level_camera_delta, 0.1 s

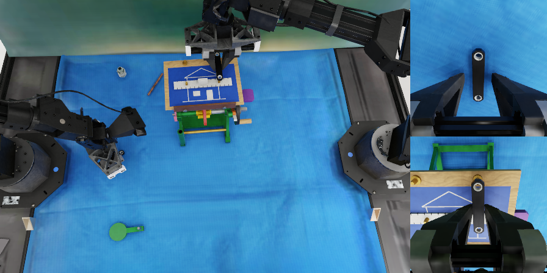R 32 552 393, 0 100 0, 100 0 8, 14. L -257 758 231, -1 100 1, 53 2 -85, 32. Camera 771, 0 93 36, 100 0 0

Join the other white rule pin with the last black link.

R499500499500500500487 L500500500500500500497
